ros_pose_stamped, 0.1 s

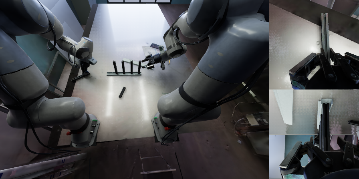R 469 -154 131, 3 87 -50, -100 2 -2, 71. L 453 411 23, -25 43 -86, 86 51 0, 20. Camera -108 -42 704, 49 -5 -87, -4 -100 3
right_pose: {position: {x: 0.4686, y: -0.1543, z: 0.1311}, orientation: {x: -0.608, y: 0.616, z: 0.344, w: 0.363}}
right_gripper: {position: 0.0706}
left_pose: {position: {x: 0.4528, y: 0.4108, z: 0.0228}, orientation: {x: -0.479, y: -0.838, z: -0.130, w: 0.226}}
left_gripper: {position: 0.0201}

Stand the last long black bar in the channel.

right_pose: {position: {x: 0.4778, y: -0.2064, z: 0.1851}, orientation: {x: -0.615, y: 0.654, z: 0.309, w: 0.314}}
right_gripper: {position: 0.0697}
left_pose: {position: {x: 0.4515, y: 0.4058, z: 0.0656}, orientation: {x: -0.487, y: -0.838, z: -0.119, w: 0.213}}
left_gripper: {position: 0.0001}
